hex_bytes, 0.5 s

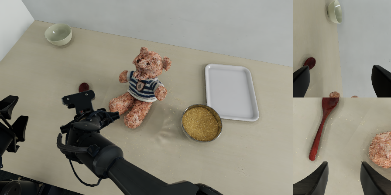R -172 525 209, -20 81 56, 96 3 29, 40. L -349 426 186, 1 30 95, 17 -94 30, 75. Camera 628, 0 88 47, 100 0 0

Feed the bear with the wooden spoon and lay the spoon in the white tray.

89F68B9527C08B57C2A7381F80E80B7FE8316C54C2
